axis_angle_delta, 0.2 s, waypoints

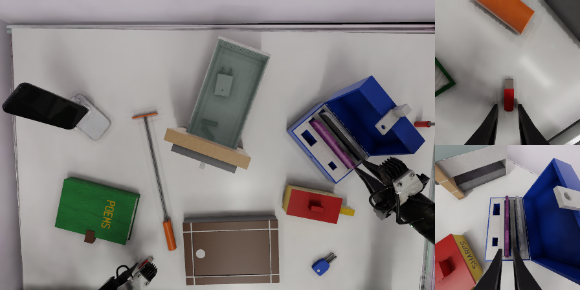R 445 -296 108, 54 46 -71, 65 -76 1, 18. L 143 235 16, 18 -18 -97, -71 -70 0, 30. Camera 537 8 599, -8 2 -100, 0 -100 -2

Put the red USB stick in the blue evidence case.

right gripper: 1.7
left position: 0.1 -0.2 0.0; rotation: -0.27 -0.40 -0.88 0.6; gripper: 2.9
